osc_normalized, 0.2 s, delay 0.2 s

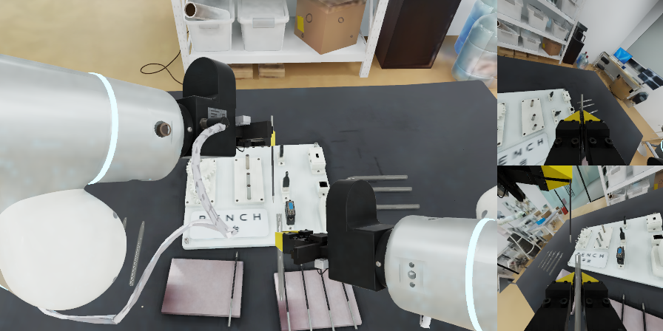R 435 -26 135, 49 64 -60, 41 -77 -49, 8. L 543 -4 235, 49 -65 -58, -42 -76 50, 2. Camera 182 24 592, 66 0 -75, -1 -100 -1

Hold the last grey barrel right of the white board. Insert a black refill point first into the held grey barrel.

[-0.003, -0.002, -0.004, 0.004, 0.006, -0.001, 1.00, 0.001, 0.001, 0.003, 0.000, 0.000, 0.000, 1.00]
